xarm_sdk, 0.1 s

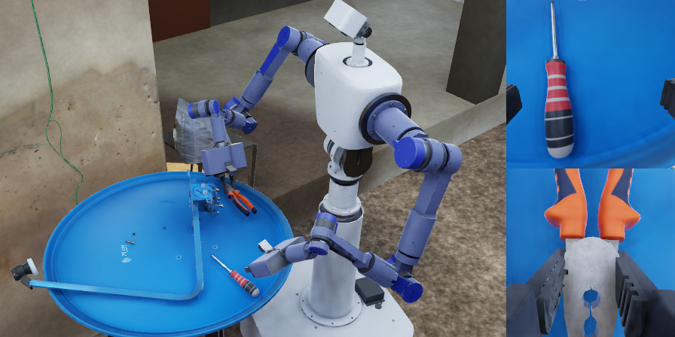R 398 -84 90, -1 49 -87, 96 24 12, 24. L 431 298 99, 31 -68 -67, -91 -42 0, 82. Camera 875 1474 1288, -28 -78 -56, -94 34 0
right.set_servo_cartesian([397.9, -84.0, 89.9, 172.0, -28.0, 107.9])
right.set_gripper_position(249)
left.set_servo_cartesian([431.3, 297.8, 98.6, -179.8, -48.0, -65.5])
left.set_gripper_position(847)

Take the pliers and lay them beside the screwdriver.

right.set_servo_cartesian([365.0, -35.4, 121.5, 174.4, -30.1, 102.4])
right.set_gripper_position(0)
left.set_servo_cartesian([401.6, 257.2, 132.2, -178.9, -43.4, -73.6])
left.set_gripper_position(848)
